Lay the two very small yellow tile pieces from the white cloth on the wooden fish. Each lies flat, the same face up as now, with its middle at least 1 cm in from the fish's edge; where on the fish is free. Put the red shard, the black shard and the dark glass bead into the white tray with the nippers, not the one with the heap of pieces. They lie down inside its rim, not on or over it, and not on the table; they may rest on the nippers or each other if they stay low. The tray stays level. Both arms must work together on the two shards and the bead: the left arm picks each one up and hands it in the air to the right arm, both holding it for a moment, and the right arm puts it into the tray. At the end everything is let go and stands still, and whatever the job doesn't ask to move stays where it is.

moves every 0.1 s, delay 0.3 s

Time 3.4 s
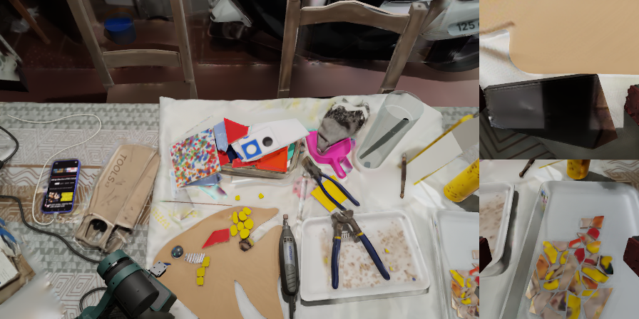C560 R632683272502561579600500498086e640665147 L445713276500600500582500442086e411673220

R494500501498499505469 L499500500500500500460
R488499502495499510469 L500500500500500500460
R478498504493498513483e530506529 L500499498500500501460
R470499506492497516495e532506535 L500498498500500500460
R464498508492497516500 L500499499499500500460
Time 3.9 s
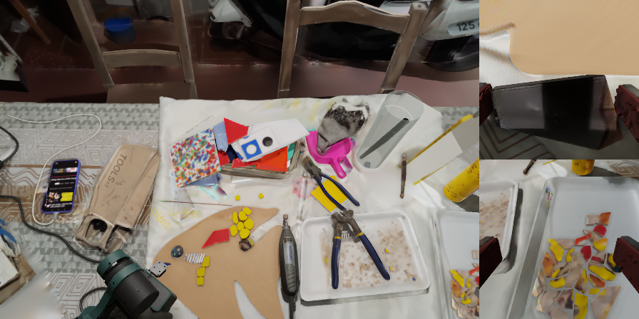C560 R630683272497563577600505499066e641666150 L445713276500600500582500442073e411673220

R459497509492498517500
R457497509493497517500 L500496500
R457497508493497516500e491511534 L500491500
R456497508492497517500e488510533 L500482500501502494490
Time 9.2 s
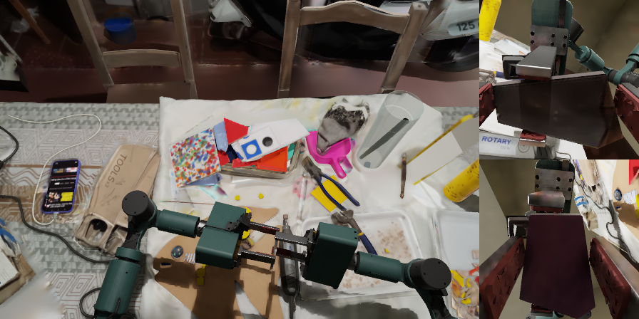C560 R516675295403500523491591461040e599674207 L517672293598501478481451415073e439665236

L491500502
R506500499 L485501503501500505500
R512500497 L481501505503500510500
R521501496500498494490 L480503506505501515500
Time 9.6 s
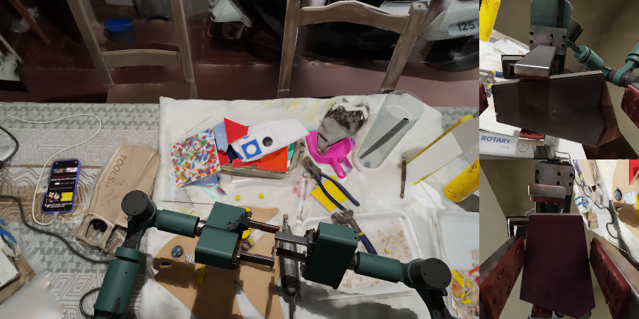C560 R516675295403500523491591461040e600674206 L516672293598501478481451415083e439665237

R529502495500496488490 L480504506506502518500
R541504499502496482490 L480506507506501520500
R549506502502495478490 L481507509506501520500
R552507508501494477490 L481509510507502519500
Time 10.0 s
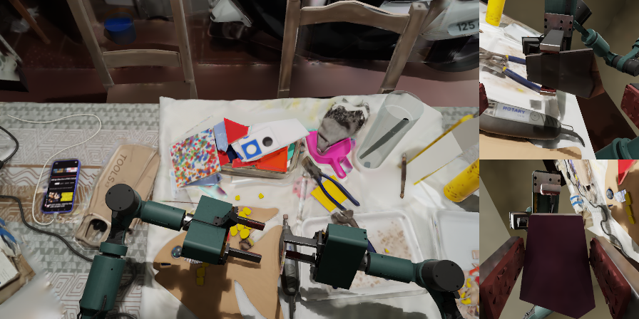C560 R522676293402506521497591460040e604675207 L508673295596518478489452413083e434664239

R552508512501494477490 L482509510506501519500
R552507515502495477490 L484510511506501519500
R552508517501495477490 L485512512506502519500
R552508517501494477490 L487513512506501519500
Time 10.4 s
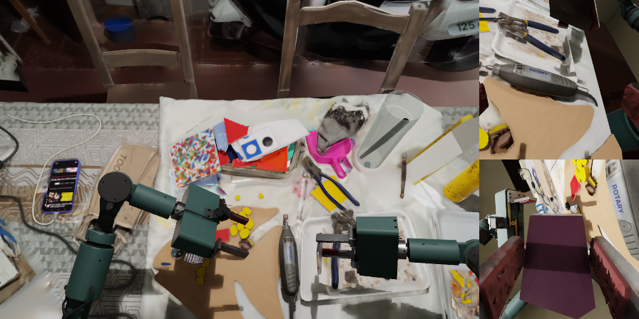C560 R542678295408536513529588462040e618674217 L500676298586547479500458409083e428660244

R552507517501494477490 L488514512506501519500
R552508516501495478490 L489516511506502520500
R551508516501495478490 L489516511506502519500
R547514515501495478490 L491516509506501519500
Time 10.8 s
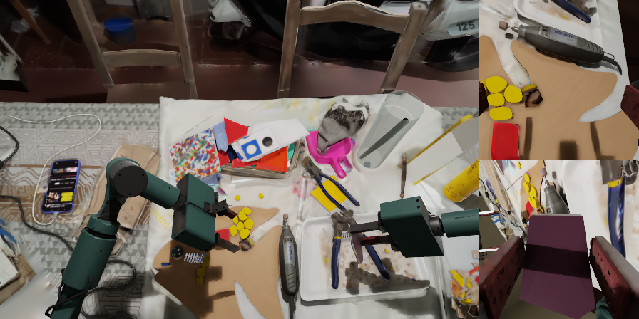C560 R564681302424565506560573467040e631666232 L494682303568571482509468406083e426655250

R543522513501495477490 L492518508506501519500
R528528508500494477490 L494519506506502519500
R516528505501494478490 L495520505506502519500
R507523502501494478490 L497518503506502519500
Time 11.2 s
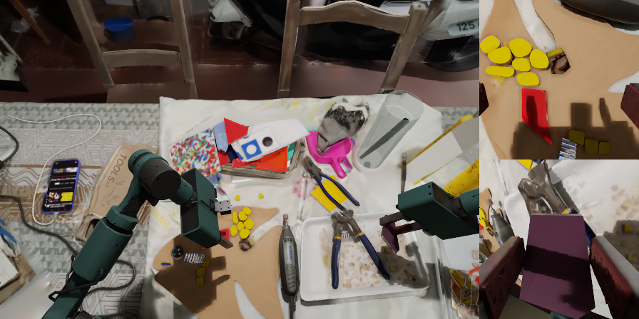C560 R585687308450586502583549474040e638657243 L489690307544589488516480403083e428651254

R503519500500495477490 L498517501506501519500
R501513500501495481490 L499513501505501516500
R501509500501496485490 L500509501504501513500
R500504500500498491490 L500504501502501507500
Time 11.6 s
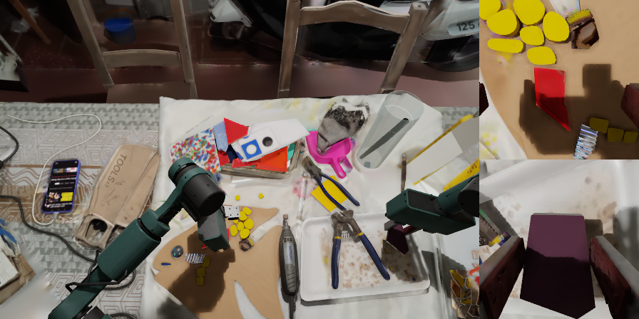C560 R592699309482598499597518482040e635653247 L487698309516599496518493402083e433648256

hold
hold
hold
hold
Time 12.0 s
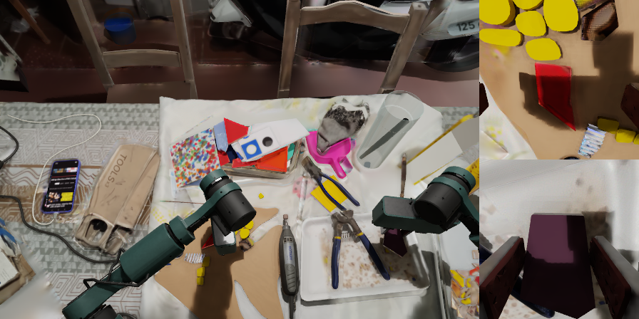C560 R592702309500600499599500487040e629651250 L487701309501600500517500401083e438647257

R500505500 L499506500500500500469
R500509500 L499511500500499500469
R500511500 L499513500500499501483
R501511500 L499514500500500500495
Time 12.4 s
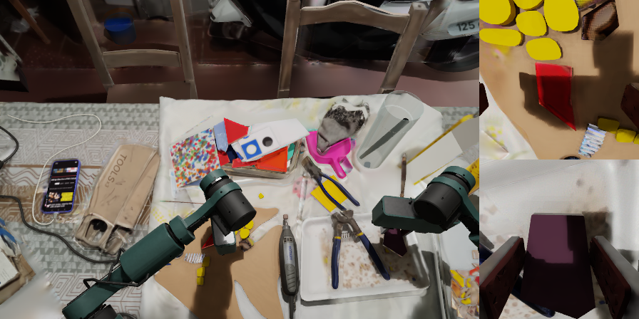C560 R592702310500600500599500487040e629651250 L487702309501600500517500401069e438647257

R500510500 L499513500
R500511500 L499513499500499500500
R500509500 L499511500
R500507500 L500508500
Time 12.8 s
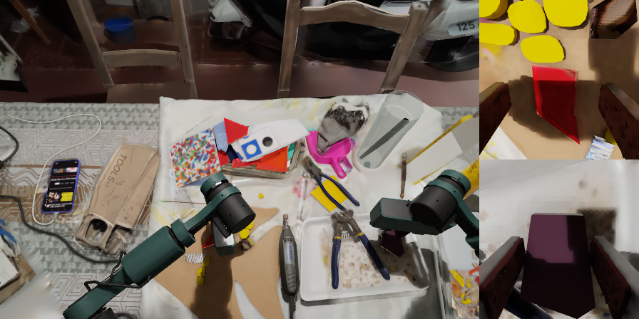C560 R592706310500600500599500486040e629652249 L487707309501600500518500402054e438648256

R500506500 L500506500500499501500
R500504500 L500504500
R500502500 L500502500
hold
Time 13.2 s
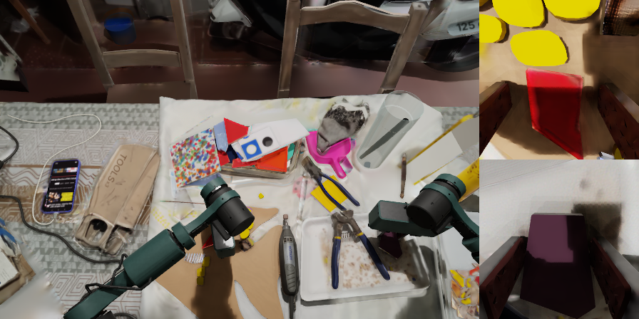C560 R593710310500600500599500486040e629653248 L486711310500600500519500402053e438649255

hold
hold
R500500500501500501514 L501500499500500500460
R500500500501500501509 L501500500500500500460
R500501500500500500506 L500500500500500500462
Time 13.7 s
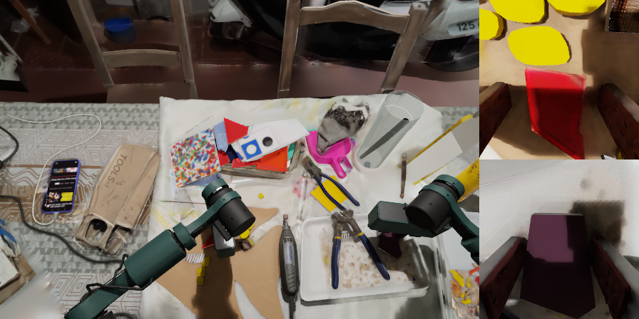C560 R593710310500600500599500486040e629653248 L486712310499600500519500402053e438649255

L500500500500500499468
R500494500 L500500500500500499468
R500488500 L500500499500500500468
R498478500500501505500 L500496500
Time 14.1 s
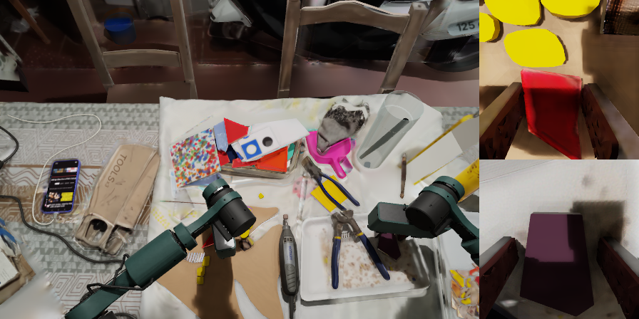C560 R593711309500600500599500486050e629654248 L486712309499600500519500402033e438649255

R497470500500502510500 L500491500
R493468498499504513500 L501485499495496497490
R489468496499505516500 L501479499491491494490
R482472493500504517500 L502476500487488491490
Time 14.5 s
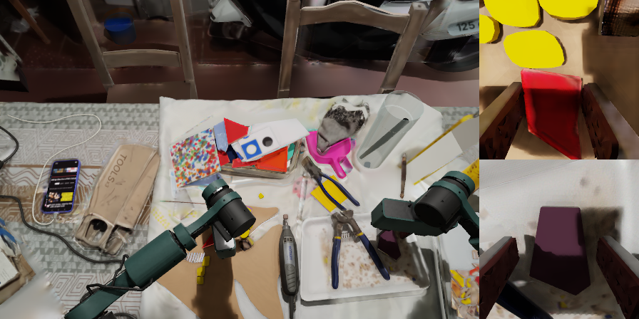C560 R592704309495600500599505486050e630653248 L486711309500600500519500402033e438649255

R477476490500504517500 L503477499484487489490
R473482488499505518500 L505477499483486489490
R471486488499505518500 L507477498483485489490
R470489487499504517500 L509477497484486489490
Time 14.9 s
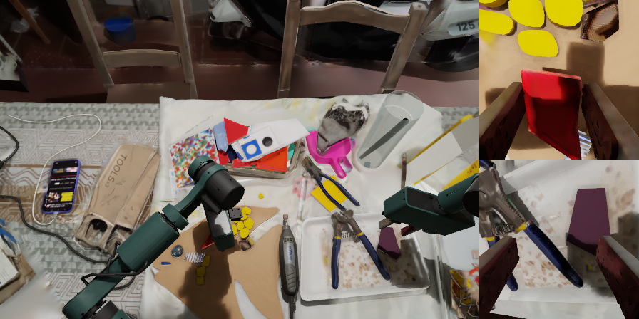C560 R586691308472596500594528479050e633654247 L486703308511598485532482407033e439644259

R469491486499504517500 L510478495484486489490
R468491486500504517500 L512479494484486490490
R469491487499505517500 L513481494484486490490
R469490487499505517500 L515482493484486489490
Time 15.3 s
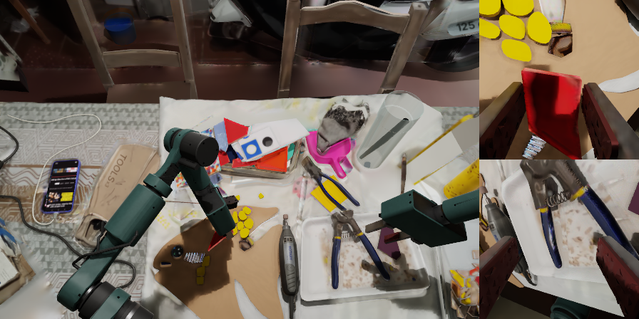C560 R574685302448586502582550473050e632660241 L490694307532588465545454424033e440635264

R469490486499504517500 L516484493483486489490
R468491486499504517500 L517487492483485489490
R468491486499505517500 L517487492484485489490e497515492
R469490486499505517500 L517490490483486489490
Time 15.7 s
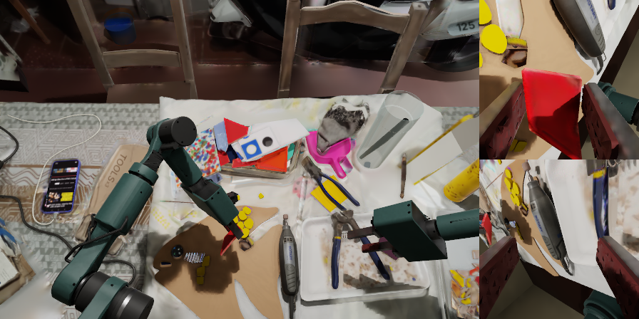C560 R560681297429570505565569467050e627668231 L496686303553571454550430449033e440631265

R469490487499504517500 L517490490483486489490
R469490488499504518500e473510467 L517490491484486489490
R469490488499505517500e472508466 L517491491484486489490
R469492490499505517500 L517491490483486489490
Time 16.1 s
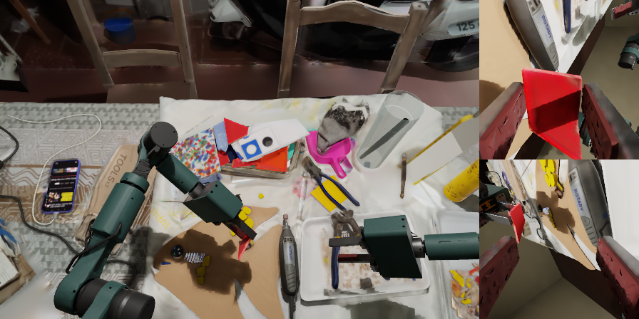C560 R546677291414550510543582463050e619674219 L503681300573549452545413480033e440636262

R469493492499504518500 L517491490483485489490
R475495497499504517500 L515491492484485489490
R481496500499505517500 L514492492483486489490
R487498501498504515500 L511494494486488490490
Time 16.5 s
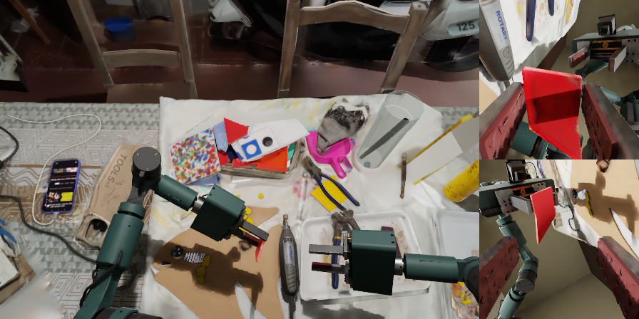C560 R533673286405526516518590461050e609676206 L511676296589525461531406512033e443649252

R491499501498503512500 L508497495489490492490
R496500501500502506500 L503499497494495496490
hold
hold
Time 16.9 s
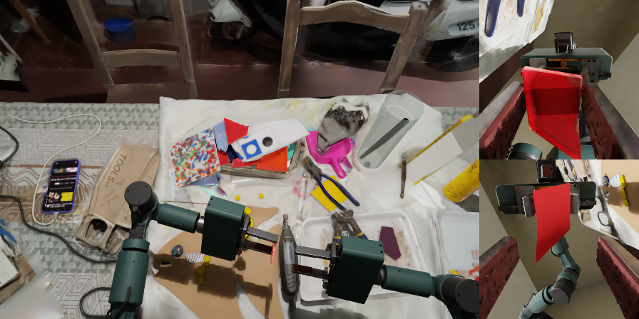C560 R525672286402503521495591459050e602676198 L516673293597503475513408537033e450659240

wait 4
R494499502
R488499503
R486498503
R486498502
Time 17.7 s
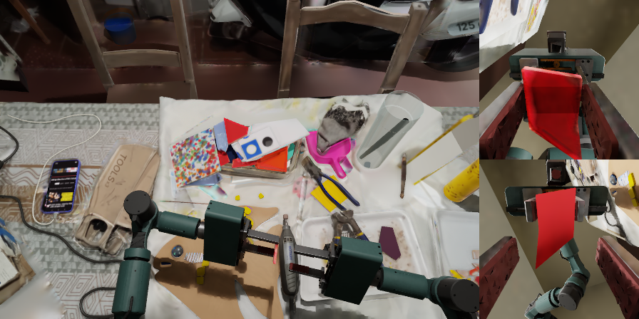C560 R524671287403500522490591459050e600676198 L517673292598500478510409541033e452661236

R487499502
R488500503
R491500502
R493500501
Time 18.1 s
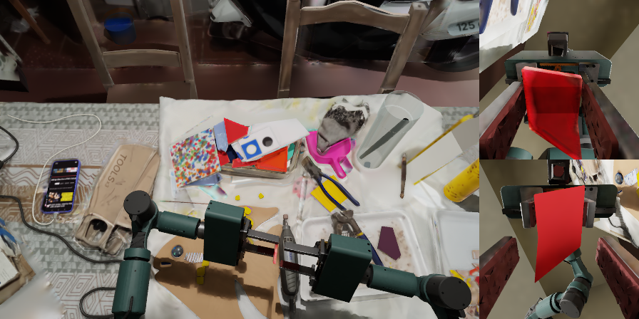C560 R519671287403500522490591459050e597675199 L517673292598500478510409541033e452661236

R497500501
hold
hold
hold
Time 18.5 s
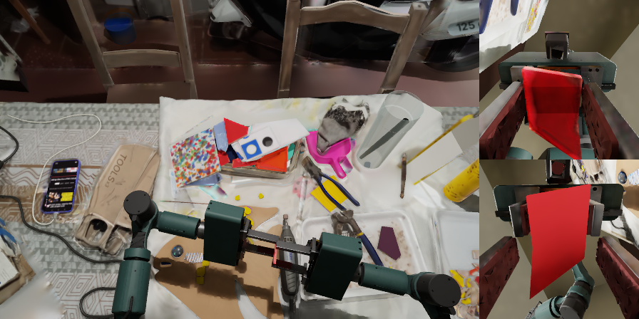C560 R515671288403500522490591459050e596674200 L517673292598500478509409541033e452661236

R500500500501500499460
R500500500501500499460
R499500500500500500465
R500500500500500500466
R500500500500500500466
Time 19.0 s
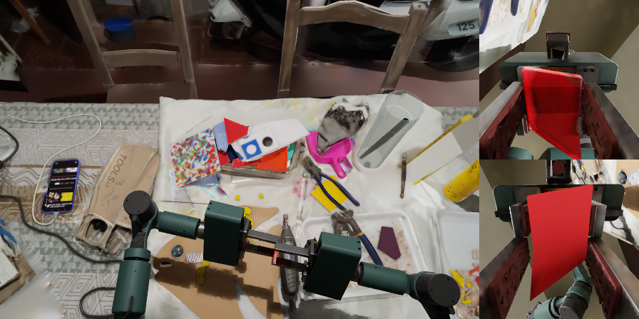C560 R515671288402500522491591459035e596674200 L517673292598500478509409541033e452661236

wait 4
L500500500500500500514
L499500501500500500512
L495500502500500500508
L492500502
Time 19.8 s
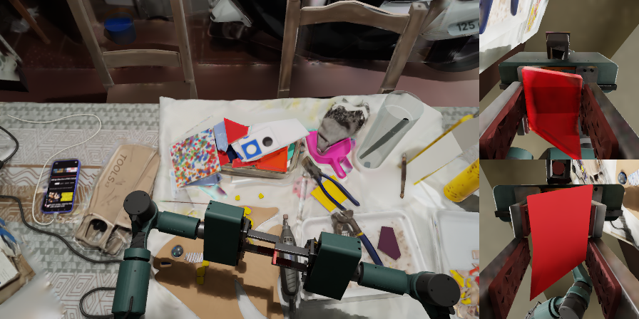C560 R515671288402500522491591459035e596674200 L517673292598500478509409541034e452661236

R506500498 L482501504501499506500
R512500497 L473502506502499513500
R522502496499499493490 L466505506503498518500
R529503495499498486490 L463506506503498521500
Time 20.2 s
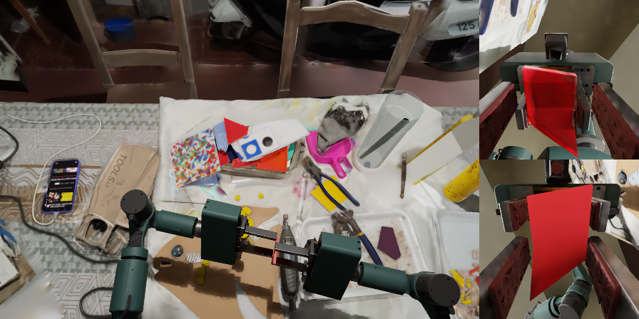C560 R515671288402500522491591459035e596674200 L514673294598502479510409541045e451661237

R536506496499497480490 L462509505503498522500
R539509497498497476490 L462510504503498522500
R540511498499497475490 L463511503503499522500
R540513500499497474490 L462512503504499522500
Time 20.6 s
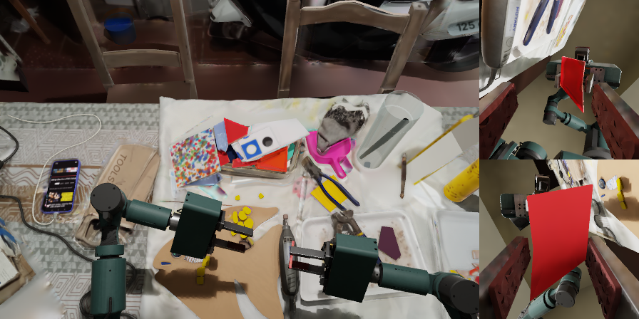C560 R527672286404518519508590457035e604676202 L498675296593533482537415538045e445662238

R539514502498497475490 L462512502503498522500
R540514503498497475490 L462513501503498522500
R539516503498497475490 L463513502503498522500
R539517504498497475490 L461514502503498522500
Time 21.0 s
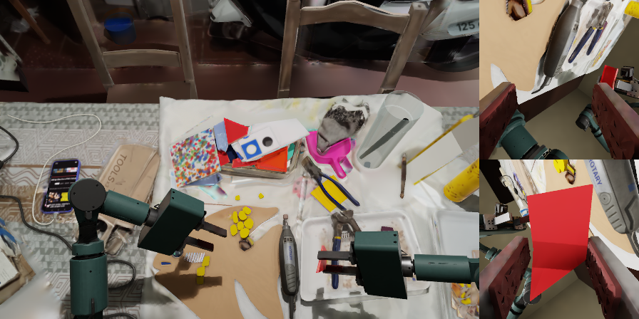C560 R542677285414550514539580455035e614676211 L484679297580559486559428536045e439662240

R534522503498497475490 L464517502503498522500
R531527503498497475490 L465520501503498522500
R522529502498497475490 L473524501503499522500
R514530501498497475490 L480528500503499523500
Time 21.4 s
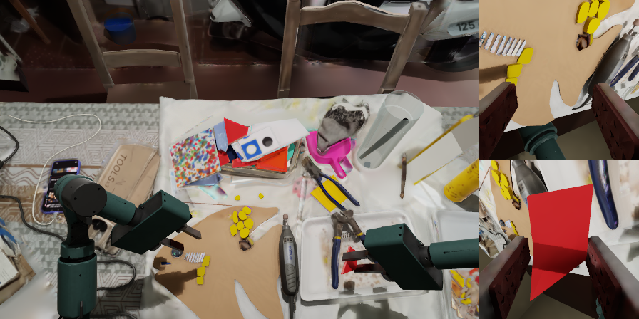C560 R558684286438578508568559456035e621671224 L468685298556582492579450535045e433662240

R507525500498496475490 L489524500503498522500
R504519500498497475490 L494520500503498522500
R502512501498498479490 L498513500503499519500
R501508501498498483490 L499509500502499515500
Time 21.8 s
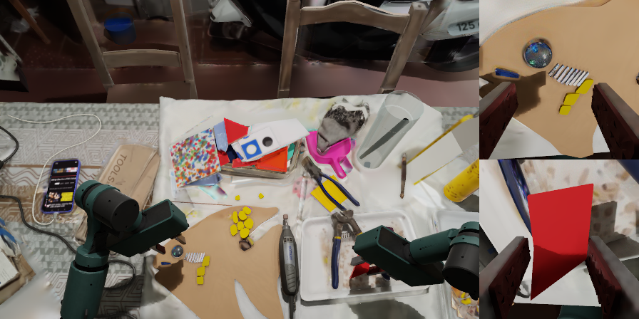C560 R567697287471596503587527459035e621667232 L457695298526597497590477536045e430664239

R500504500499499491490 L499505500501500508500
hold
hold
hold
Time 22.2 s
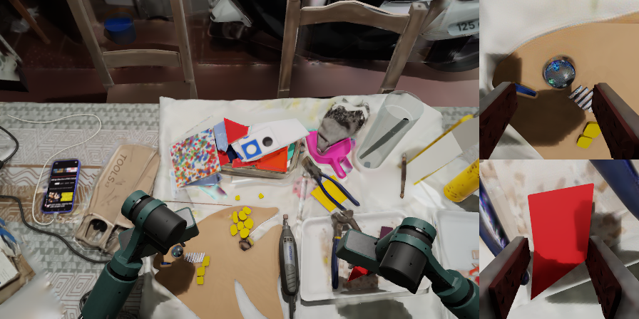C560 R567702287500600499592499462035e614661239 L456701299500600501593500538045e431665239

hold
R500504500 L501506500
R499509500 L502511501
R500510500 L501513500
R500511500 L501513500
R500511500 L501513500499500499500
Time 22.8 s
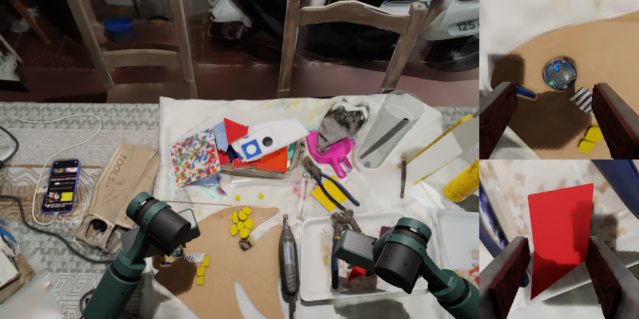C560 R567704287500600499592500461035e613661238 L457703299500600501592500538045e431665238

R500510500 L501513500
R500509500 L500510500
R500508500 L500508500
R500506500 L500506500
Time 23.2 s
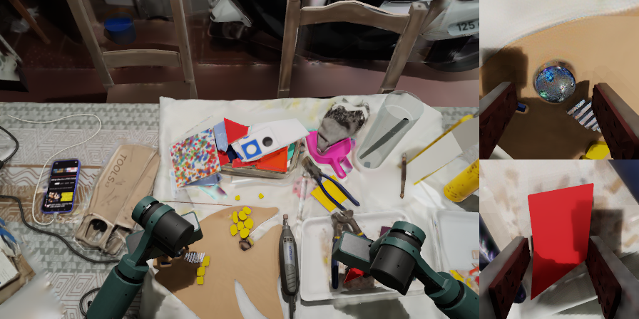C560 R567708287500600499592500461035e614662237 L457708299501600500593499538045e431666237

R500504500 L500504500
L500502500
hold
hold
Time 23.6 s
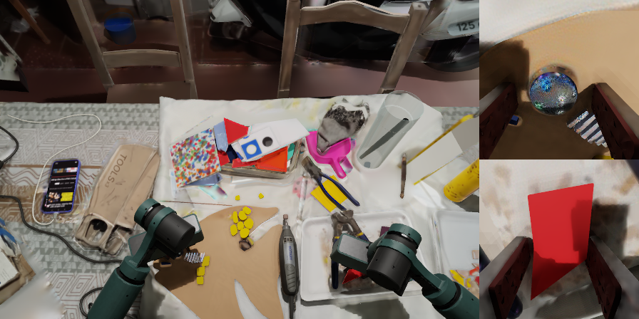C560 R567711287500600499592500461035e614663236 L457711299501600500593499538045e431667236

hold
R500500500501500500514 L500500500500500500460
R500500500501500500509 L500500500500500500460
R501500500500500500505 L500500500500500500471
L500500500500500500474
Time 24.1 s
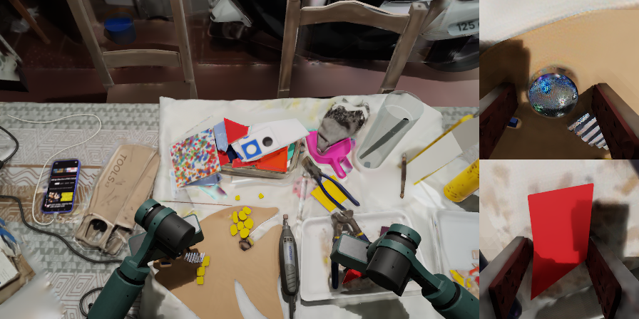C560 R567711287500600500592500461036e614663236 L457712299501600500593499538038e431667236

L500500500500500500474
L500500500500500500474
hold
hold
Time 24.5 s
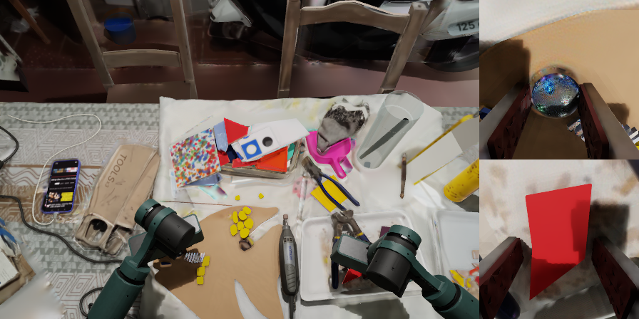C560 R568711287500600500592500461044e614663236 L457712299501600500593499538028e431667236

hold
R500494500
R499488500
R499480500499502506500 L500496500
R498475499497505512500 L500491500
R496473500496508516500 L500482500502503494490
R492473501495509519500 L501474500504507488490
R489475501494510520500 L506466500505509483490
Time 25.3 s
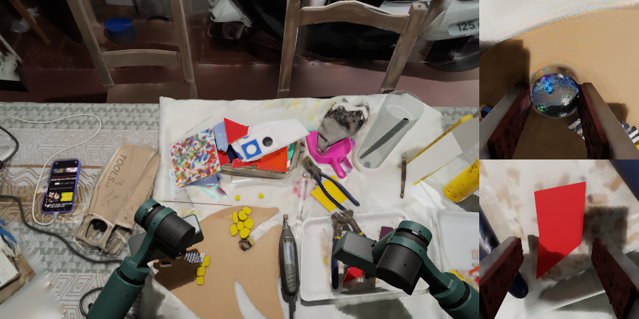C560 R567705287494600499591505459044e615663237 L457711299501600500593499538028e430667236

R486476500495510520500 L512460500506510479490
R483479500495509520500 L522465498507511478490
R480481501495509520500 L531469497507511478490
R478483501495509520500 L537478497507511478490
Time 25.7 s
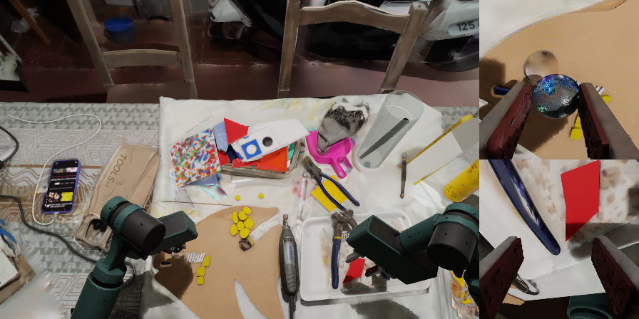C560 R564694287467594494580525446043e617664236 L460698299521598505594478526028e429667235

R475484501495510521500 L542484497507511478490
R475487501495510520500 L543487495506511478490
R475488501494509520500 L544487495506511478490
R475488501494509519500 L543488495506511478490
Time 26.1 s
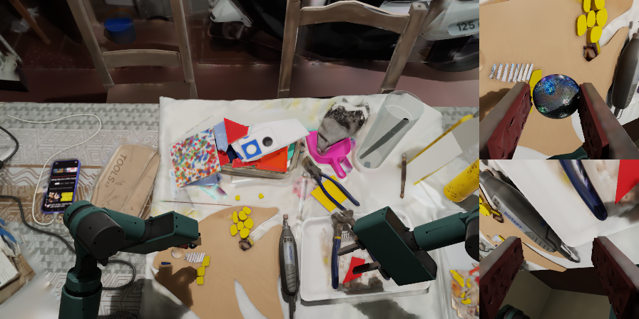C560 R555686288439579495561542433043e615667231 L473686298553584508584447506028e430668232

R474487501495509520500e480508477 L543488495506511478490
R475489501495509520500e478507475 L542488495507511479490
R474489501494510520500 L543487496507511478490
R474490502494510520500 L537488496506511478490
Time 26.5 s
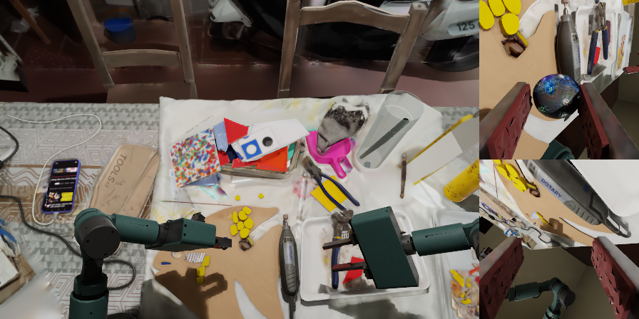C560 R544680289418557500536552422043e609671223 L492681296579562504562422486028e436670228

R473490503495510520500 L533489496506511478490
R478493503495509520500 L525490497506511478490
R482496502494509520500 L519492498506512477490
R487498502495508517500 L512493500505510481490
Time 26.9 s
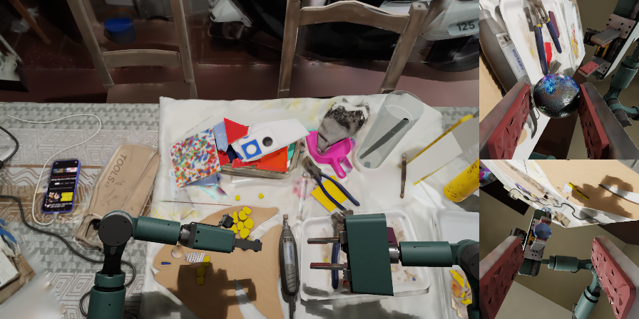C560 R533675290405530510508552415043e600673212 L509676293594533494530410469028e441670227

R490499502496507514500 L508494500504507485490
R495499501498504508500 L504496501502504492490
R499500500 L501498501
hold
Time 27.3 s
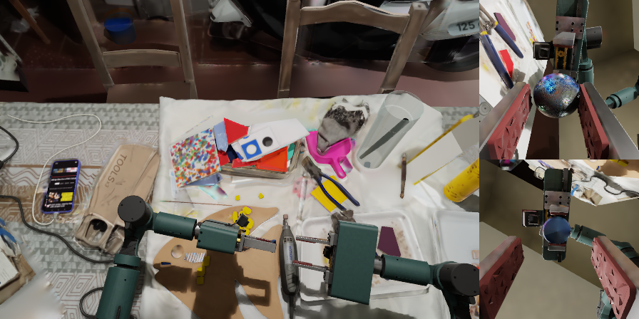C560 R526674291402505521484545412043e593673203 L516674293598505480496409459028e442666234

hold
hold
hold
R493498502
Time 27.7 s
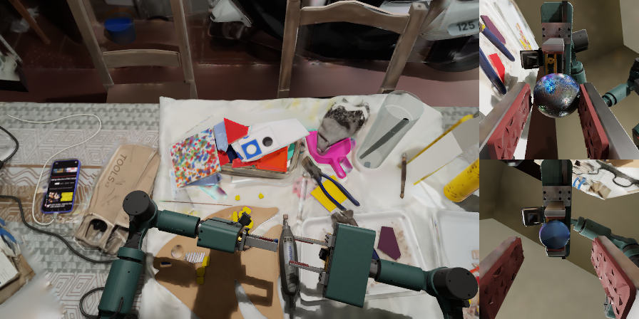C560 R525674291403501523480542412043e591673201 L517673293598500478491410458028e442664236

R487496503
R484496504
R484497504499499500500
R485498503
R488499503
R491500502
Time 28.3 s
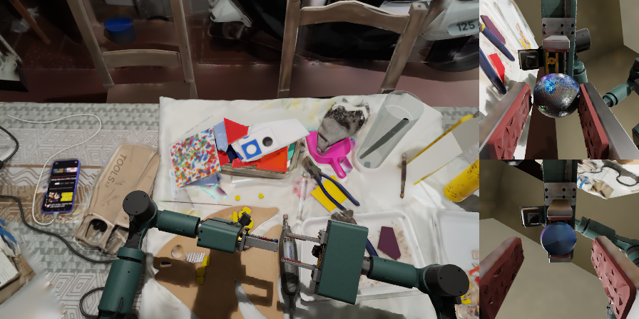C560 R520672293403500523480542412043e589672202 L517673293598500478491410458028e442664236

R493500502
R497500501
hold
hold
